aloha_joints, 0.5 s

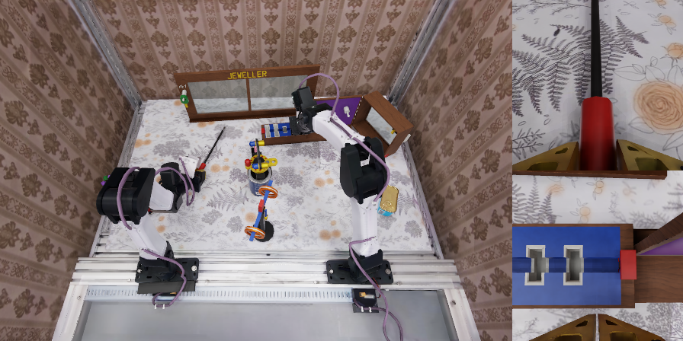R joints 19 122 101 -39 8 11, 508 -146 105, 51 4 -86, 11 -99 2, 0. L joints -5 102 22 48 16 11, 370 246 18, 80 -30 -52, -35 -94 0, 20. Camera -172 -22 947, 50 4 -86, 2 -100 -4
[-0.087, 1.785, 0.378, 0.840, 0.272, 0.184, 0.22, 0.324, 2.129, 1.771, -0.682, 0.141, 0.198, 0.00]

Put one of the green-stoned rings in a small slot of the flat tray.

[-0.088, 1.791, 0.377, 0.827, 0.279, 0.187, 0.43, 0.324, 2.129, 1.771, -0.682, 0.141, 0.198, 0.00]
